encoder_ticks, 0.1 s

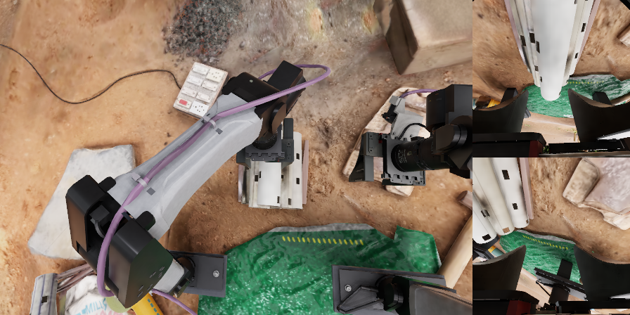R joints -7 94 54 -47 -21 -4, 246 -210 171, 9 35 -93, -2 -94 -35, 86. L joints -35 113 89 -66 -1 -34, 273 32 209, 1 1 -100, 0 -100 -1, 73. Camera 153 -4 742, 24 19 -95, 5 -98 -19
1969,3112,2660,1513,1806,2000,86,1655,3334,3061,1298,2042,1658,73

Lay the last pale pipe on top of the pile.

1969,3112,2660,1513,1806,2000,87,1760,3254,3013,1291,2016,1768,84
